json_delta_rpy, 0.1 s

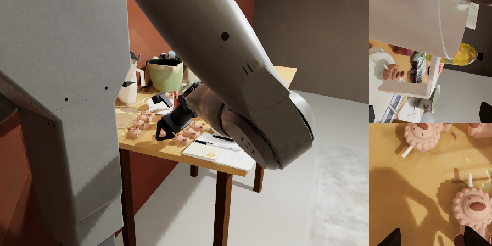R 305 -38 31, -7 65 -75, 99 13 2, 52. L 451 243 170, 94 -1 -35, 35 2 94, 89. Camera -379 -664 475, 72 57 -40, 62 -78 1

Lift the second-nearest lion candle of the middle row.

{"right": {"position": {"x": -1.8, "y": -0.5, "z": 8.5}, "rotation": {"roll": -0.1, "pitch": 0.2, "yaw": 0.0}, "grip": 0.59}}
